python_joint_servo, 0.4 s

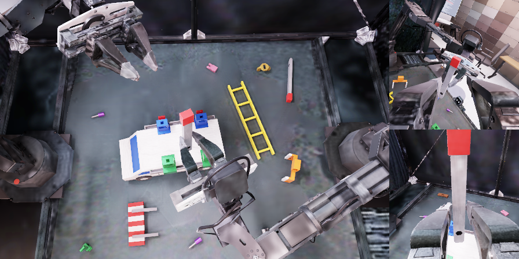R joints 29 21 -13 -85 94 102, -33 30 329, 90 42 -8, 42 -91 -4, 16. L joints 45 -10 11 -84 89 66, 59 99 427, -70 -70 -11, -68 62 40, 37. Camera -188 29 822, 34 -2 -94, -3 -100 1
right.servo_j([0.513, 0.375, -0.224, -1.488, 1.638, 1.785])
right.gripper.move(0.016)
left.servo_j([0.788, -0.179, 0.186, -1.461, 1.549, 1.151])
left.gripper.move(0.037)

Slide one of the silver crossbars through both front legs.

right.servo_j([0.517, 0.370, -0.211, -1.501, 1.639, 1.786])
right.gripper.move(0.000)
left.servo_j([0.711, 0.027, -0.062, -1.438, 1.711, 1.370])
left.gripper.move(0.038)
